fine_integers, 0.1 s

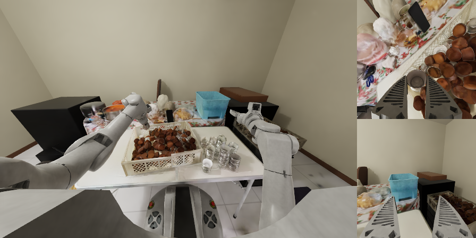R 390 -410 326, 95 -29 -14, -29 -96 0, 119. L 484 300 169, 58 7 -81, -46 -79 -40, 54. Base. Camera -244 24 601, 89 0 -46, 0 -100 -1
39019,-40954,32556,22118,-3288,19214,11886,48403,29972,16942,-26265,8558,-8130,5371,0,0,0

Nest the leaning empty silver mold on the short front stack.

39022,-40959,32549,22110,-3289,19201,11886,48097,29418,17549,-26300,8706,-8526,5241,-25,20,-1
